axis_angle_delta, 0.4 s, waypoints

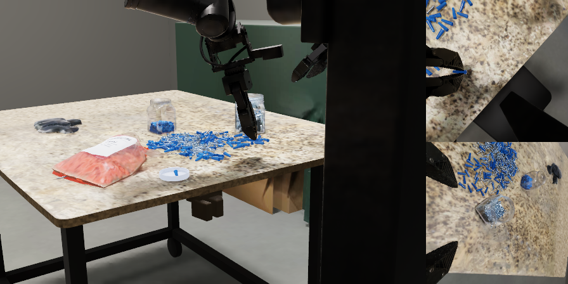R 263 -245 152, 60 23 -76, 35 -94 0, 95. L 152 8 60, -19 -18 -96, -67 74 -1, 6. Camera -880 826 382, 80 -54 -25, -56 -83 -2

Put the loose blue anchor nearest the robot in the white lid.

right position: 0.0 0.0 0.0
left position: -0.7 6.3 0.2; rotation: -0.01 0.03 1.00 26.2; gripper: 0.0
